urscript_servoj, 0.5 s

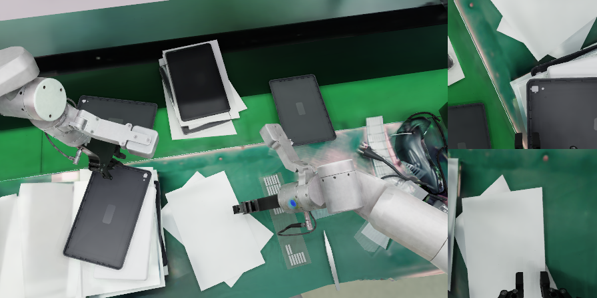R joints 50 40 -80 -100 117 43 -26, 328 3 33, -1 61 -79, 39 -73 -56, 18. L joints -114 68 128 -107 -28 22 -61, 373 262 130, 4 -25 -97, -99 11 -7, 10. Camera 123 19 852, 38 5 -92, 12 -99 0
servoj([0.8733, 0.6906, -1.3882, -1.7488, 2.0487, 0.7478, -0.4469]) # right
rq_move(189) # right
servoj([-1.9910, 1.1787, 2.2397, -1.8626, -0.4855, 0.3926, -1.0594]) # left
rq_move(220) # left

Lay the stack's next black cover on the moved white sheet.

servoj([0.9768, 0.7551, -1.3321, -1.6187, 2.0584, 0.9389, -0.2873]) # right
rq_move(144) # right
servoj([-1.8695, 1.1487, 2.2003, -1.8340, -0.4750, 0.3869, -0.9969]) # left
rq_move(227) # left
